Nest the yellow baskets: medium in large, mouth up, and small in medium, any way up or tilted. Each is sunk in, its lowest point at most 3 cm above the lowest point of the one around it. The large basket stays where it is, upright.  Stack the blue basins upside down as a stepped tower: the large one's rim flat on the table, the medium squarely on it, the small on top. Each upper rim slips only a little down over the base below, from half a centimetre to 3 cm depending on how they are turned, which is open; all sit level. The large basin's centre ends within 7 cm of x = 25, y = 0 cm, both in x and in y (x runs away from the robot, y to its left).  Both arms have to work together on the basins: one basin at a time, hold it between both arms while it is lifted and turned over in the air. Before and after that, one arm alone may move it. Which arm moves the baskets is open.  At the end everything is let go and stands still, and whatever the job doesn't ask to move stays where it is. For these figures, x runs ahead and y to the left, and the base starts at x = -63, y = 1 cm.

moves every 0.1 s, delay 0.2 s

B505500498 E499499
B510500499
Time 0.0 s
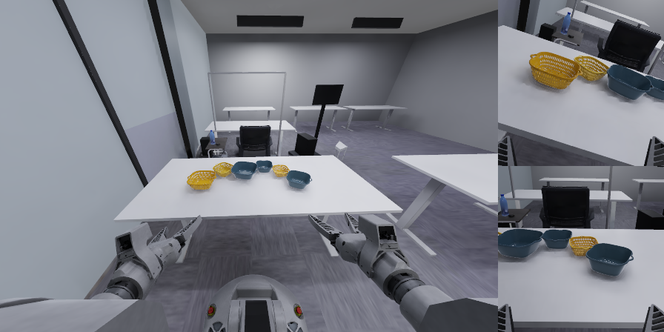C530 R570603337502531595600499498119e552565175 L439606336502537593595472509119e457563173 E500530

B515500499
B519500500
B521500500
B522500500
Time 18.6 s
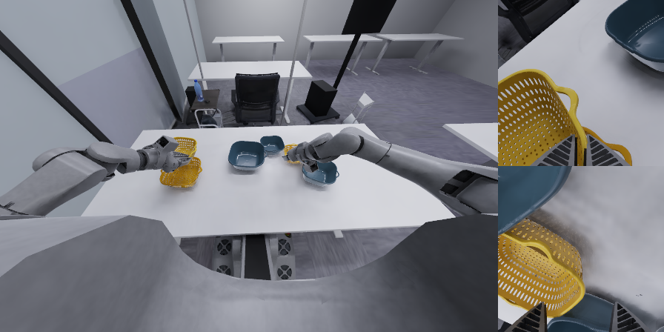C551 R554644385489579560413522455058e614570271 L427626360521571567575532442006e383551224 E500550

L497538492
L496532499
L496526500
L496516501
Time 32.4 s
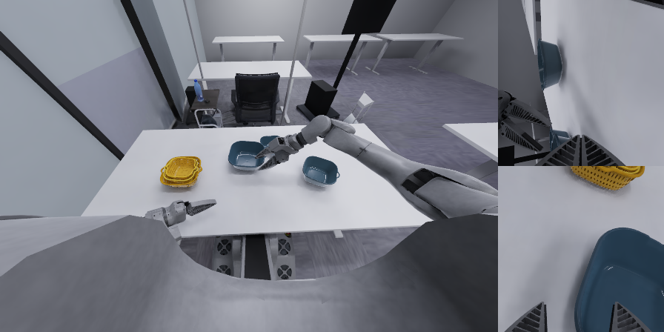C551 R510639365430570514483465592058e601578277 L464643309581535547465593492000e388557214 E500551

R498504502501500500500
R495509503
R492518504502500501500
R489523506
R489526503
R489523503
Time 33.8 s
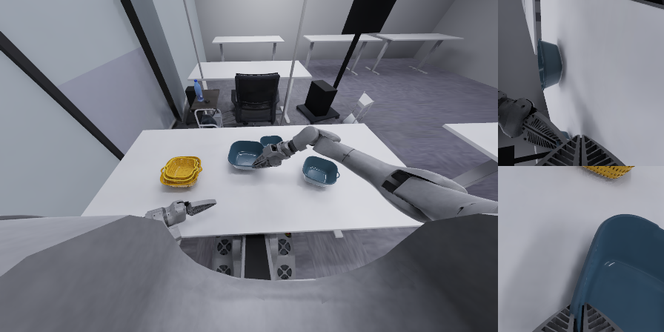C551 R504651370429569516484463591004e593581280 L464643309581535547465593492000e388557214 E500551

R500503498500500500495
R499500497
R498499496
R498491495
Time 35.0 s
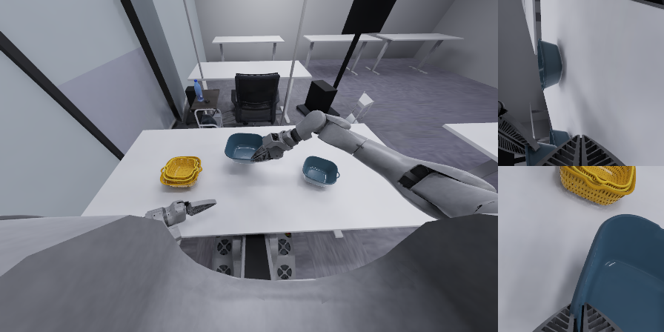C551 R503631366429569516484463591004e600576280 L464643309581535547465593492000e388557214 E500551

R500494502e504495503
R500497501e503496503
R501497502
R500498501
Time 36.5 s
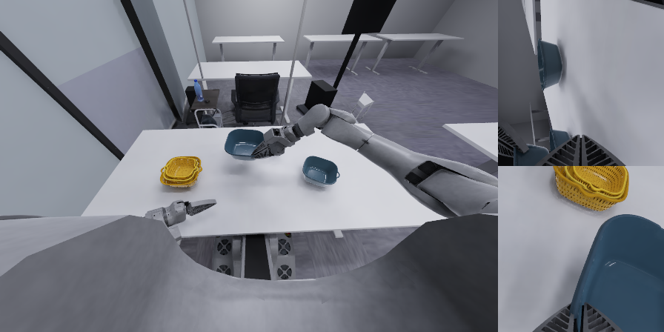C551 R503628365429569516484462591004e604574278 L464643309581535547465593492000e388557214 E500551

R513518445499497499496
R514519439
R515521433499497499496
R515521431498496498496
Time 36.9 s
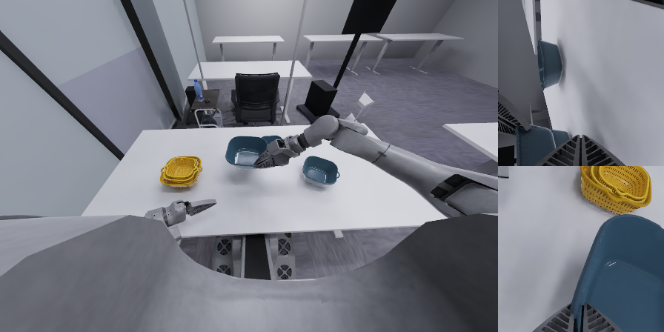C551 R507631347429569516482461590004e613572267 L464643309581535547465593492000e388557214 E500551

R515520431498496498496
R515520432498496499496
R515521432498497499496
R514520434498497498496e519465466
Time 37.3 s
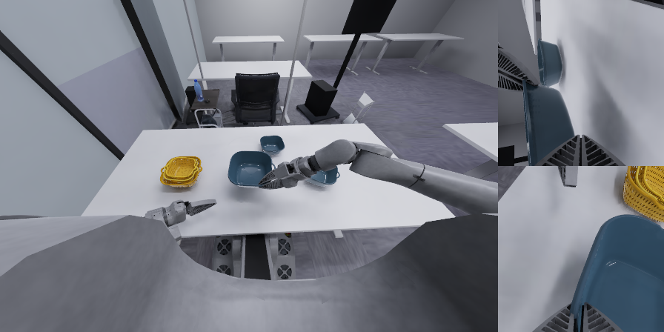C551 R513637323429570513478461589004e625562251 L464643309581535547465593492000e388557214 E500551

R512521443498497498496e511475473
R508527446497497499496
R505522464498497500496
R503518480
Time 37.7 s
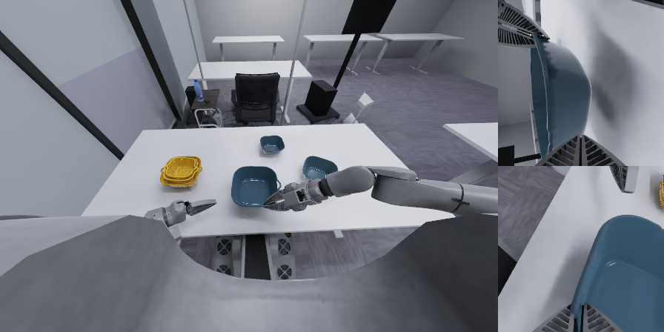C551 R517644304430571511475461589004e631552241 L464643309581535547465593492000e388557214 E500551

R502514491e494516486
R499509495e492519485
R497508489497500500528
R498503493498500500528
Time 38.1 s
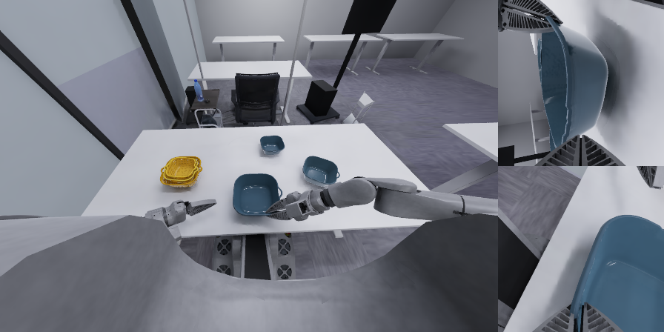C551 R518649300430571510474462588004e630553237 L464643309581535547465593492000e388557214 E500551

R500501499500500500520
hold
R501502498
R501502497
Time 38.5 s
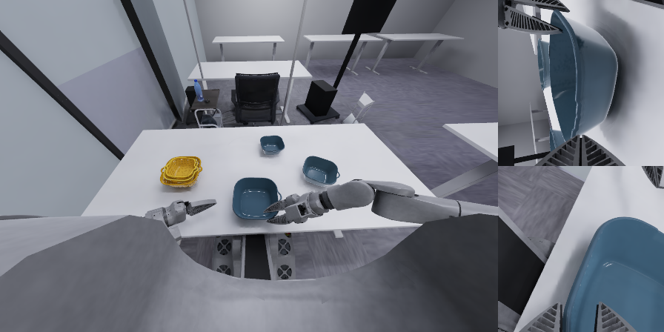C551 R518649299430571509474463589030e630555235 L464643309581535547465593492000e388557214 E500551

R500501498
R502496498
R505490497
R509480494501499501500
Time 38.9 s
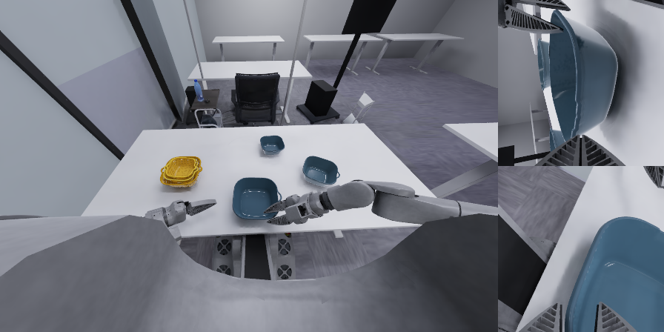C551 R519648299430571510474462589030e631552236 L464643309581535547465593492000e388557214 E500551

R514474492503498501500e504477478
R518475481507495503469e491505440
R526472484513494506469e482518421
R533480495522494509488e478518425
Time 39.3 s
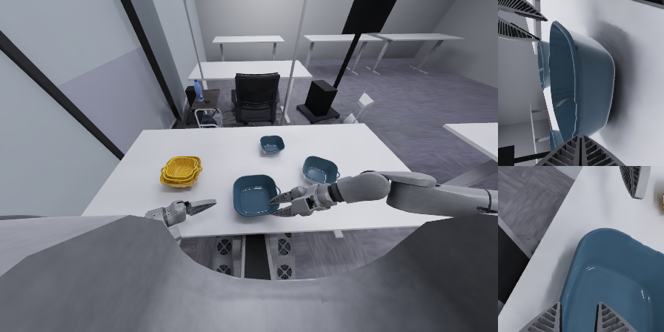C551 R522636304428568514471452583012e631548230 L464643309581535547465593492000e388557214 E500551

R530492505529493510500
R527506517534493509500
R525516523531495507500
R516513517521497505500
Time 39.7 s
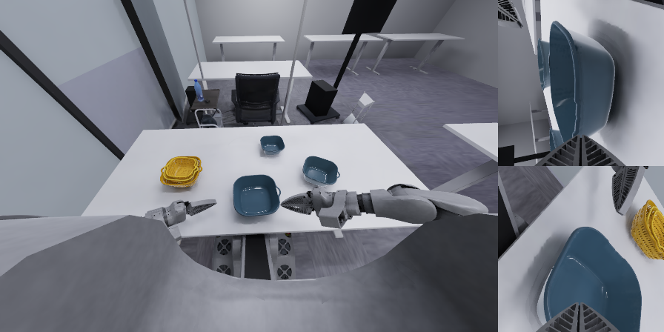C551 R535633307419550530470420552000e623556210 L464643309581535547465593492000e388557214 E500551

R514517519519498504500
R508515512513499502500
R511519517516500503500
R511522514517499502500
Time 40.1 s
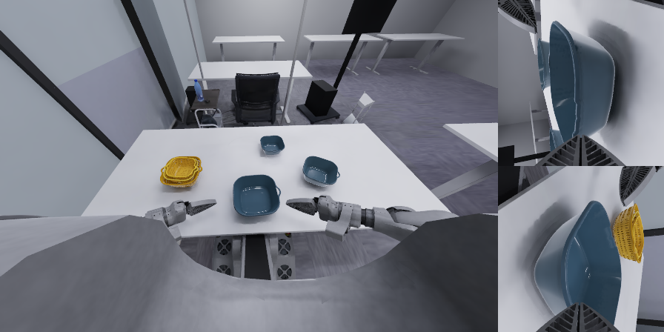C551 R541641312415537539472408527000e615568209 L464643309581535547465593492000e388557214 E500551

R512520517514501502500
R507508513507501501500
R503501508
R500498504
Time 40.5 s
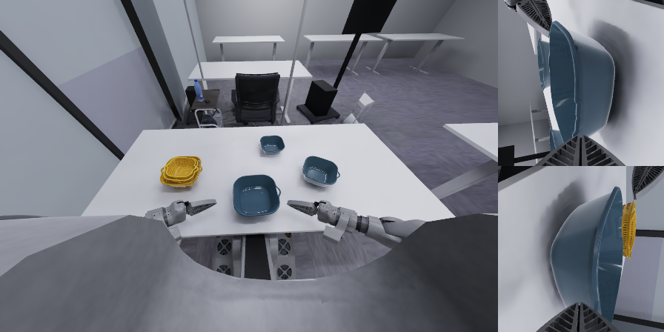C551 R544649315414527543474404510000e611574212 L464643309581535547465593492000e388557214 E500551

R500499502
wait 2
R498501503 L503502502
R496502505 L506505503
R493504509500499500500 L513510508500498500500
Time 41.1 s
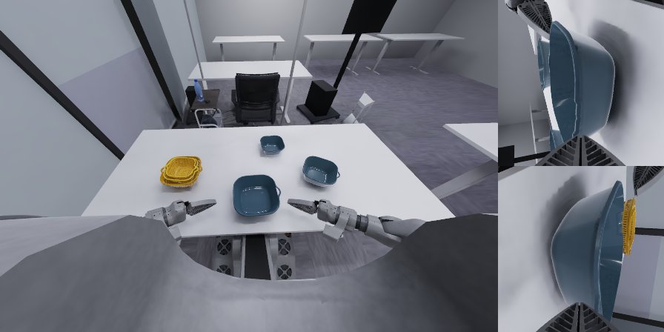C551 R544649316414527543474404510000e611575213 L464643309582535546465593492000e388558214 E500551

R490506512500497500500 L517514512501496500500
R487508516501496500500 L523515516501496500500
R485509518501496500500 L525518518501496500500
R485507518501496500500 L525515519502496500500
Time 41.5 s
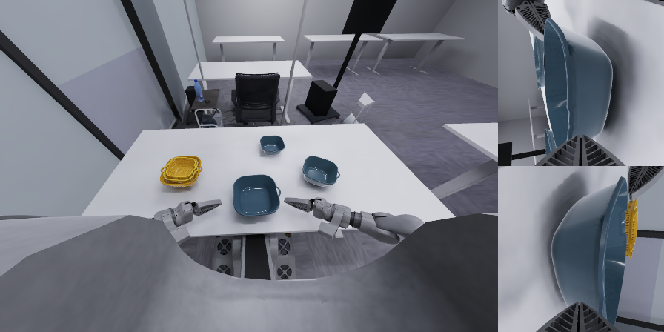C551 R540652320413527540474404509000e609579218 L472649312580535549465593490000e391563214 E500551

R485506517501497500500 L522515518501496500500
R486503513500498500500 L518511514501497500500
R487502508 L515507510
R489501502 L511504507
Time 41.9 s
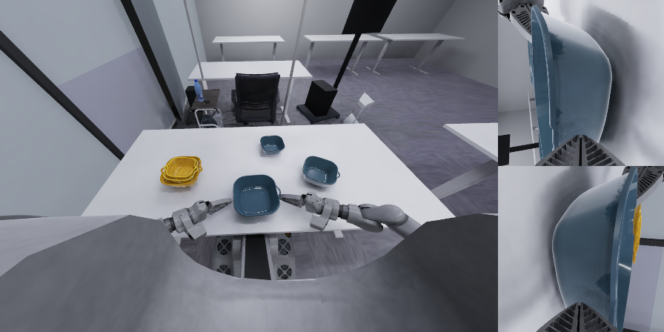C551 R534655326411527537473404507000e607583226 L482655317578534552467594489000e396571215 E500551

R490501499 L508502505
R492500498 L506500503
R494499499 L505500502
R495498498 L504500500
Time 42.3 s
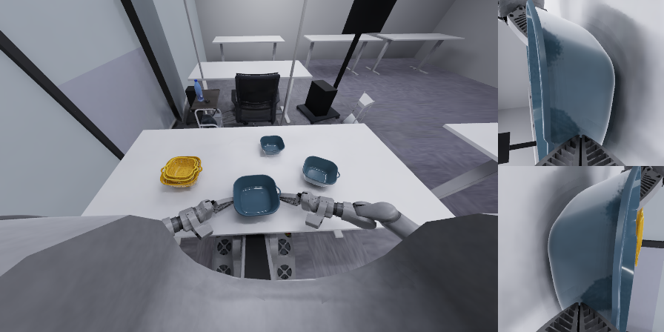C551 R531656327411528537473404508000e605585227 L485656319577534553466594489000e398573216 E500551

R495498497 L504500499
R495498497 L504500499
R495498497 L504500499
R495498497 L504500499
R496498497 L504500498
R496498496 L504500498
R495498496 L504500498
R495498497 L504500498
R496498497 L504500498
R496498496 L505500498
R496498496 L505500498
R496498497 L504500498
R495491496 L505492498499500500500
R495483495498499501500 L505485498
R495470492495499502500 L505470495496502498500
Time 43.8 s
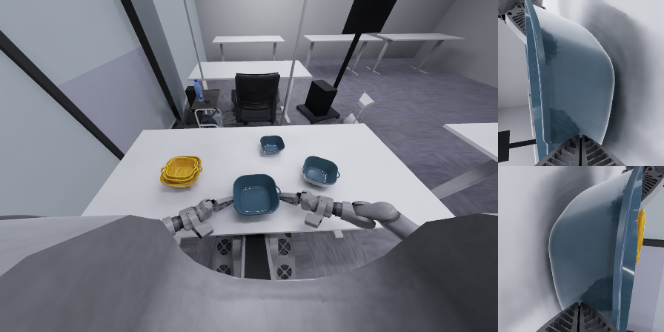C551 R531655328412528538472404507000e606584227 L484655320576535554465593489000e398572215 E500551

R494462489493498502500 L505461494494503497500
R494459486491498503500 L506457493492504496500
R495458485489498503500 L505457492490505495500
R495463483487497504500 L505461491488506494500
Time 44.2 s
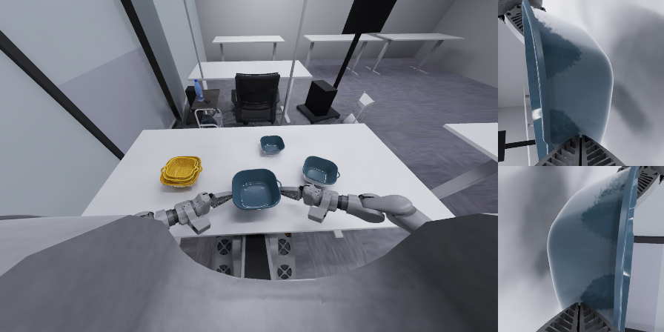C551 R531640328411529536475404515000e610580225 L484641320578537550468593482000e394568214 E500551

R495467483485497505500 L504465491486506494500
R495469484482497506500 L503467492484506492500
R495471483481496507500 L503469492483505491500
R496475484479497508500 L503473492481505490500
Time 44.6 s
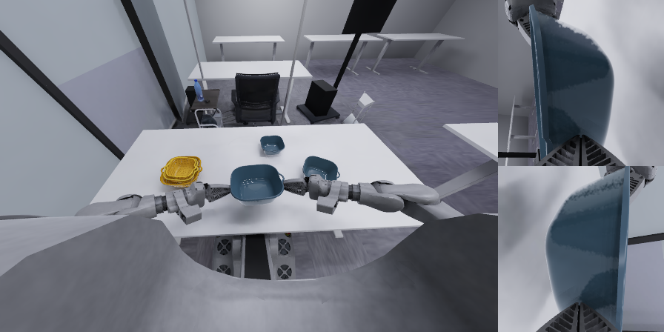C551 R531626325409530530482409536000e617572227 L484625318585538538476590464000e388559220 E500551

R497474486478497509500 L503475493479505489500
R496474488478498510500 L503475495478504490500
R495472491478499510500 L503475496478503490500
R494471493478501510500 L503478498478502490500
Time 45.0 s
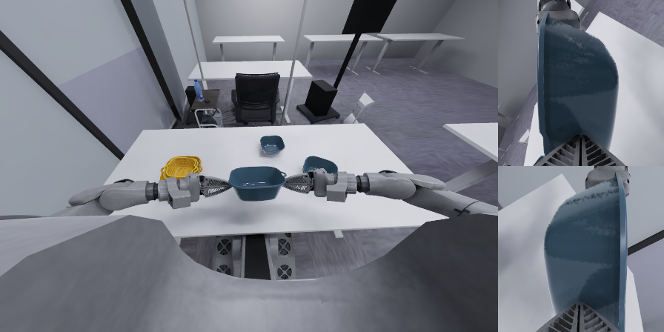C551 R531617321406526520492424565000e625563234 L484613316592532523488577438000e381549234 E500551

R493472497478502510500e503495501 L503477501478502490500
R492473497476502511500e500500497 L503475505477500491500e500498511
R491474495475504512500 L503473509477499491500e500500502
R493479496474504510500 L506476505474496489500
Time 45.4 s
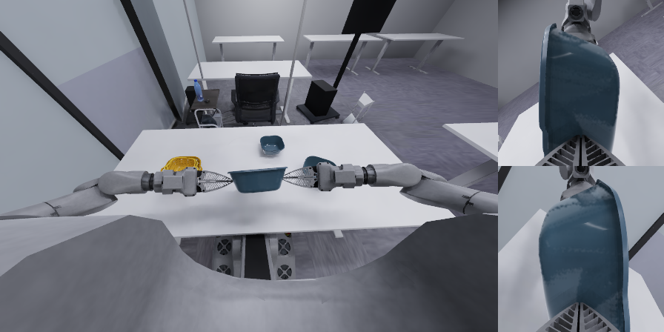C551 R530606322403518517506451587000e629556237 L484604318596525512497553415000e380541245 E500551

R494482496472503509500e503491496 L506478504473496490500
R493486496473503509500e501497493 L506485502472495491500e499495493
R493491496472506510500 L505491500473495492500e499501486
R493497500473507509500 L506498501472492491500
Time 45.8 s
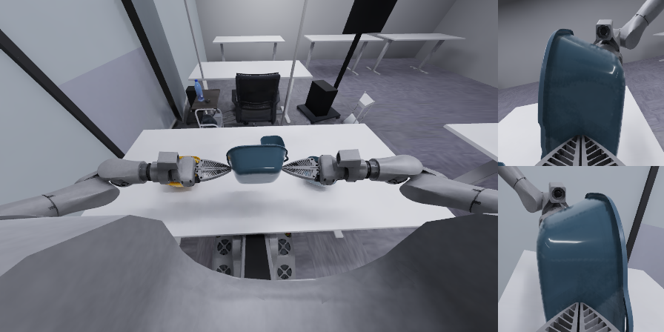C551 R529597325403511520519489598000e631552237 L483593324598515514511517402000e379539245 E500551

R493502503474508508500e498503489 L507502503473492491500 B502501494
R493504511474509508500e495512487 L507505510473490492500e501510487 B502501492
R492507514472511509500 L507506518473489493500e501515484 B502501490
R493505521474512507500 L506507522473487492500 B502501488
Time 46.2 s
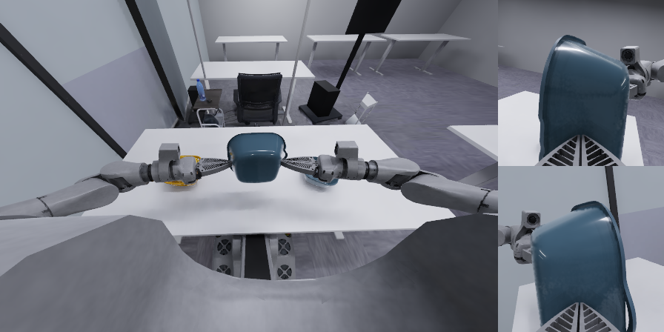C551 R529597331405509531532528590000e631551235 L483592331597509524525478406000e379539242 E500551

R492505524476512506500e494514495 L504506525475487494500 B502501487
R491507523477510505500e490523496 L501506524477488496500 B502501485
R490505524478510505500 L500507522478490497500e502511494 B502501485
R489503523481508503500 L500510518480491498500e503516493 B502501488
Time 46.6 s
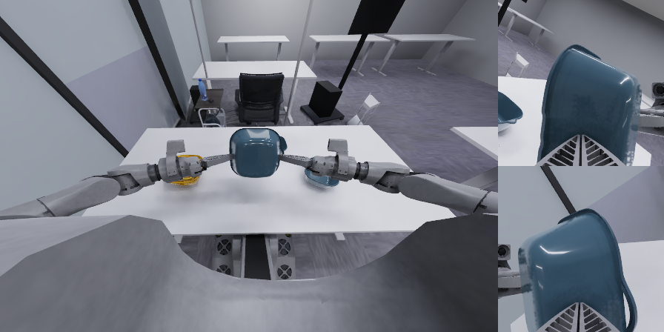C551 R528607348413516546545561565000e628562238 L482602351591512540539444427000e378548246 E500551

R489504519483506501500e491519511 L501507518482491497500 B502501494
R490507518485505501500e487525513 L501510516484492498500
R489508518486505502500 L500514515485494499500
R489512518486504501500 L500517513486495499500
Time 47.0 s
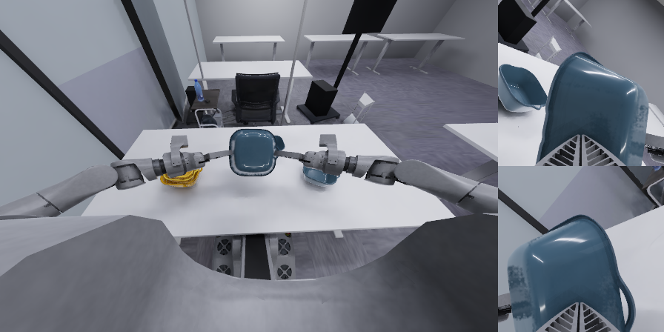C551 R527606353418528551551575541000e626562238 L479602355584522550548426452000e380545239 E500551

R488512518487503501500 L500518515487495500500e505516510
R489514518489503501500 L500520515487494500500e506519510
R489515519489504500500 L501520515487494499500
R489517518488504500500 L501521514488495499500
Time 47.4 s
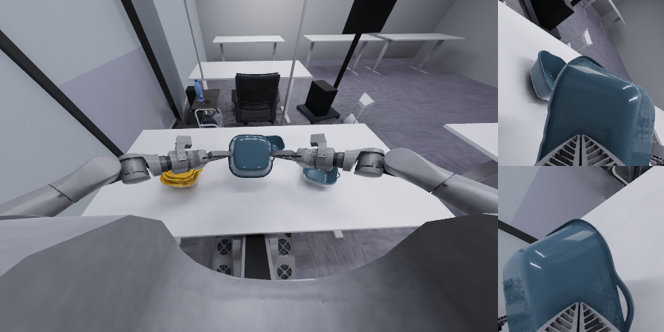C551 R525616360423540550555581521000e621569246 L476613362578534552553419473000e381548244 E500551

R488517517489503500500 L500520515488495499500
R488517517489503500500e478518525 L500520515488495499500
R488516517488503500500e477516527 L500519516488495500500
R487517516488503500500 L499518516487495501500
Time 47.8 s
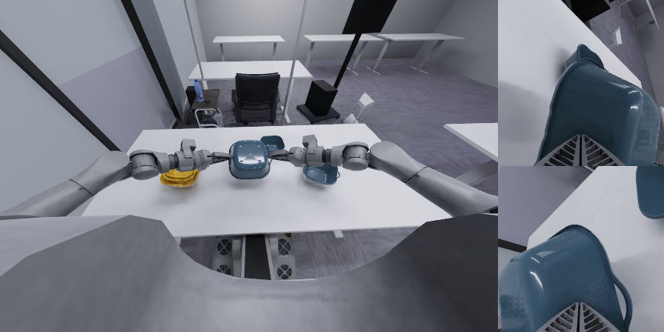C551 R523627368428551547559581502000e614575256 L474626368573544552554416494000e384554250 E500551

R488515517488503499500 L500516516487494500500
R489515517488504498500 L500516516488494500500
R490515517488504498500 L501517515488495501500
R491512514490503499500 L503513513489497501500
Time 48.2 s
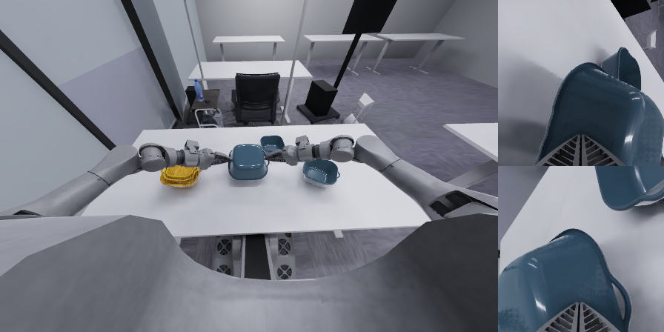C551 R521638373433563540562577483000e606579266 L471637374567556549556419516000e387558258 E500551

R493509512492503499500 L505509512491497500500
R494505508494502499500 L505505509494498500500e509508513
R495503506496501500500 L505502507497499499500
R495499504 L506499503
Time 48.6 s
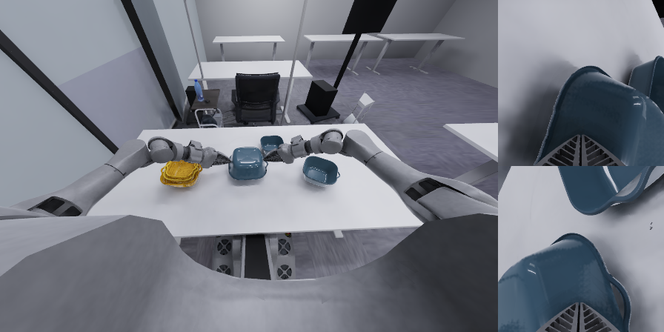C551 R520644378437570534563571470000e600580274 L470644378563564544557424530000e390561265 E500551

R495497500 L506498499
R495497498 L506498498
R495498498 L506498498
R495498498 L506498497
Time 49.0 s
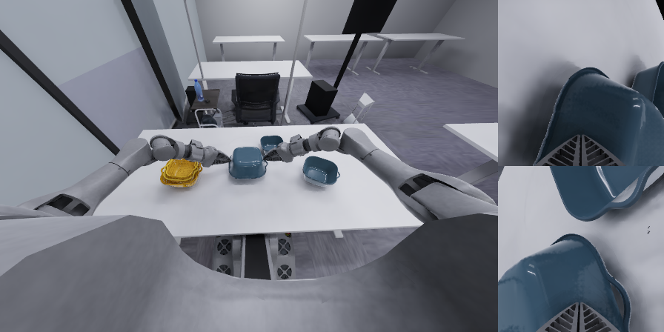C551 R520644379438571534563571468000e599580276 L470644379563564544556424531000e392562267 E500551

R495498498 L506498497
R495498498 L505498497
R495498498 L505498498
R495498498 L505498498
R495498498 L505498498
R495498498 L505498498
R495498498 L505498497
R495498498 L505498497
R495501498 L505502497
R495504497501499500500 L505505497
R495510497503499500500 L506512497502501498500
R495515497503499500500 L506517497504500498500
R495517496502500500500 L506520494
R495516497 L506519495501500498500
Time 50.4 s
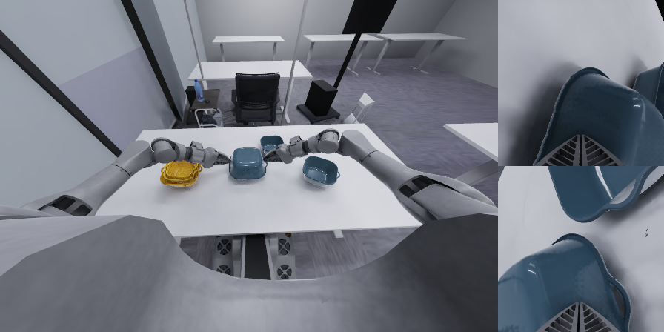C551 R520648379439570536565571471000e598581275 L470648380563563546556422529000e392563266 E500551

R495513496 L505513497
R495509497 L505508498
R496504498 L504504499
R498501499 L503501500
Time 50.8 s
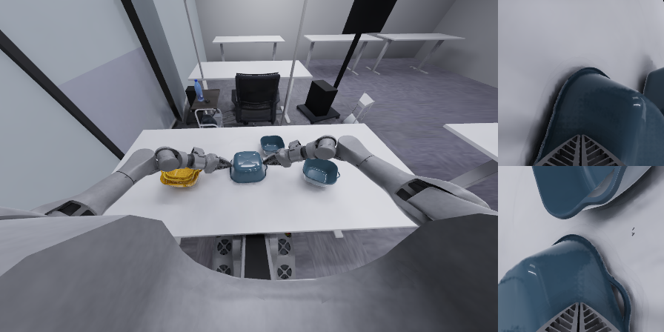C551 R520654379439570537565571472000e597582274 L470655379563562547555422529000e394565266 E500551

R503500500 L498499500
R507501501 L493499500
R510501501 L490500500
R514502502 L487501500
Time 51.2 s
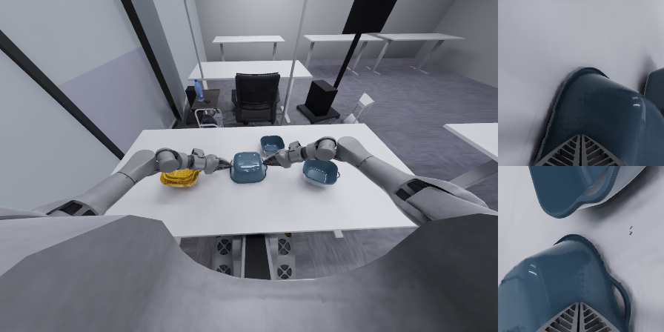C551 R520653379437569536563572472000e597582274 L470655378565560547554421528000e394565266 E500551

R510502502 L491501501
R506502502 L495501501
R504502501 L497501501
R503502501 L497501501
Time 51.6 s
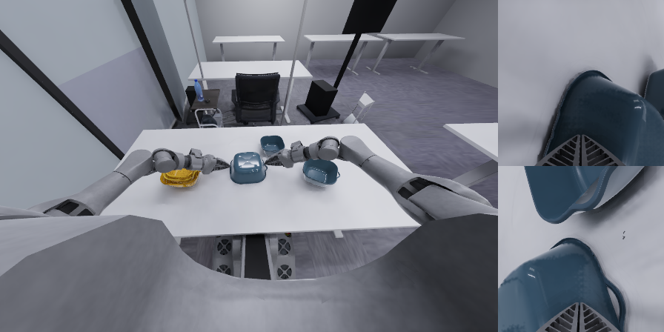C551 R523654379437569536563572472000e598581275 L468655378565561546554421529000e393564266 E500551

R503502501 L497501501
R503501500 L497501501
R502501500 L498500501
hold
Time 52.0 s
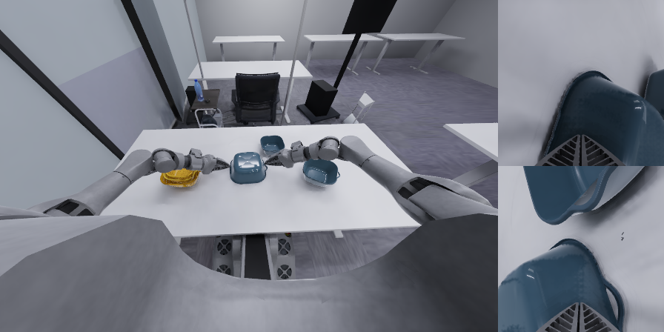C551 R523654379438569536564572472000e598581275 L467655378565561546554421528000e393564266 E500551

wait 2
R505496499 L495497498
R510493498 L490494497
R520486492503496498500 L487489490503503501500
R529481487506493496500 L485485485505506502500
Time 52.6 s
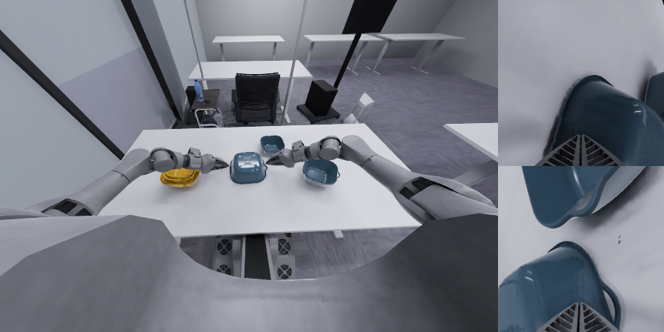C551 R526653379438570537564571472000e601579274 L464654379564561547555421528000e391562265 E500551

R542476480512487492540 L486487478511512506500
R549474473516482489540 L489486475517516509500
R553475467520477486540 L496489470522520511500
R554478464522473484526 L500492469525523512500
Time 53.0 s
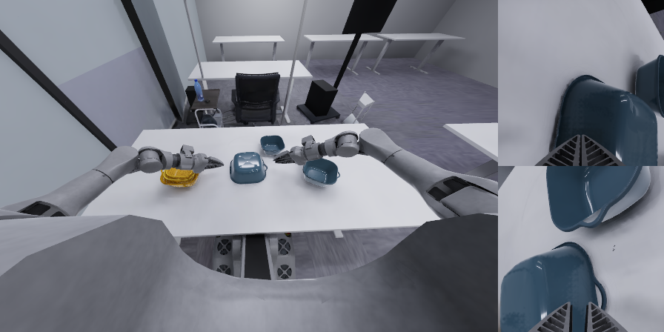C551 R540642373438569538574568497033e612571268 L460645373567558547563423505000e386556260 E500551

R555481461523472484516 L504493467526523513500
R556481464524472484506e535449457 L504492468527523513500
R556488461523472483500e527445458 L505495466528523513500e494488474
R551500453520472484500 L504495467528522513500e496494473
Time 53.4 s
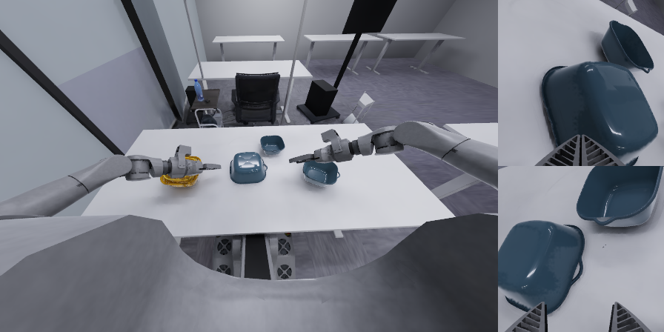C551 R563629363439568540577541549058e627556256 L461639362571553546570445455000e381547251 E500551

R552508448520469483500e503492452 L509501462527521512500
R559511441523464481500e495517446 L508500463528521512500
R566517434524462480500e491526446 L507498465529521512500
R568520435524464481500e490524454 L506499466529520513500e502511473
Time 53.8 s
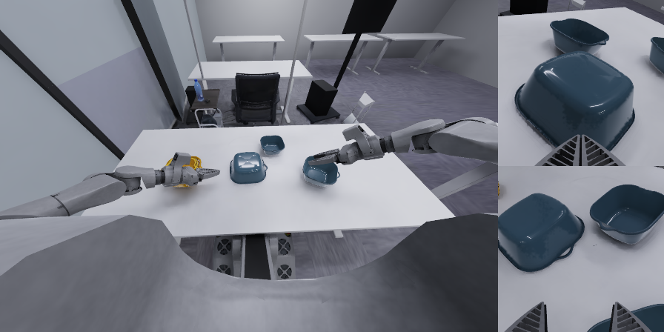C551 R579623355439568540559506580058e631548242 L463635350575549545557488419000e380544242 E500551

R551525451519472486500e493517474 L505499469530518513500e504517470
R534525470515478489500 L506502467529517511500
R514524490509487494500 L505501470530517511500
R502521505506494498500 L504500472531517512500
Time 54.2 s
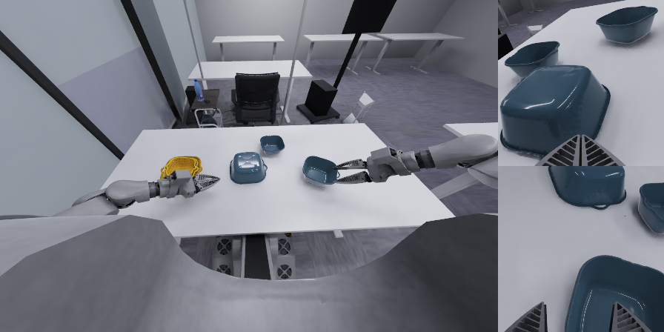C551 R600633336439572534520473594058e629554232 L466636335577546544529536411000e381547234 E500551

R499514510503497499500 L504500472532516512500
R498507511 L505501471532516511500
R499501509e496509504 L506501474529513510500
R500498505e496508500 L505500482519508506500e510517478
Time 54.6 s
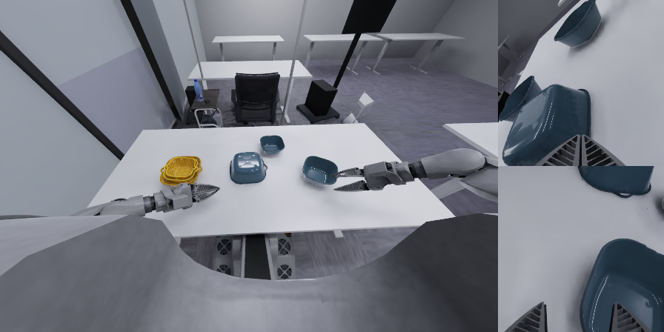C551 R600641337438572533514469594058e628557234 L466639322579542545497576435000e383552227 E500551

R499498502 L507500482517508505500
L506500485515507504500
L506499483516507504500
L505501480521509507500
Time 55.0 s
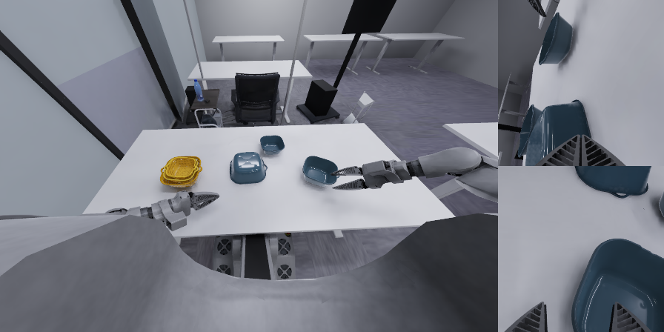C551 R600640338438571533514468594058e627559235 L467642316580538546480590460000e387558219 E500551

L506500483517508505500
L505499490511504503500
L503499495505502502500
L502498497
